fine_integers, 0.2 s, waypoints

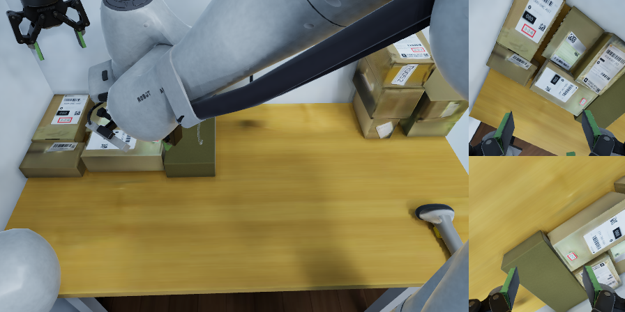R 403 154 190, 18 12 -98, 50 85 19, 82. L 576 360 294, -6 -1 -100, 57 -82 -3, 87. Camera -104 -6 716, 65 -3 -76, -3 -100 1
40329,15404,19011,7965,28751,2428,8158,57551,35965,29438,-29822,-9397,990,8656

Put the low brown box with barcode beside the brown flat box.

37627,10176,20530,9193,28842,2058,8109,57552,35975,29443,-29832,-9397,982,8658
